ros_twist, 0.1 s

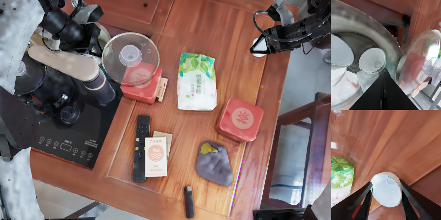R 495 -278 32, 12 48 -87, 31 -85 -43, 55. L 476 193 62, -4 -41 -91, -22 -89 41, 0. Camera 163 30 626, 25 -3 -97, -4 -100 2

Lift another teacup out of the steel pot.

right_twist: {linear: {x: 0.000, y: 0.000, z: 0.000}, angular: {x: 0.00, y: 0.00, z: 0.00}}
right_gripper: {position: 0.051}
left_twist: {linear: {x: 0.006, y: 0.000, z: -0.012}, angular: {x: 0.00, y: -0.04, z: 0.00}}
left_gripper: {position: 0.000}
